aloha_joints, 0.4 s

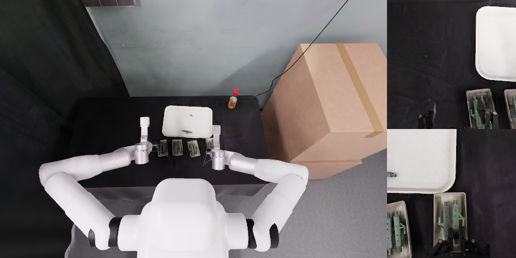R joints 68 45 -102 -108 116 4 -63, 442 -146 39, 54 0 -84, 0 -100 0, 9. L joints -86 52 115 -114 -122 1 59, 461 206 93, 58 5 -81, 8 -100 0, 70. Camera -4 -22 1184, 45 -1 -90, 1 -100 1
[-1.508, 0.910, 2.011, -1.984, -2.133, 0.023, 1.030, 0.98, 1.178, 0.784, -1.781, -1.878, 2.020, 0.078, -1.093, 0.13]

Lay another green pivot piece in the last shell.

[-1.508, 0.910, 2.011, -1.984, -2.133, 0.023, 1.030, 1.00, 1.167, 0.777, -1.788, -1.861, 2.008, 0.071, -1.079, 0.02]
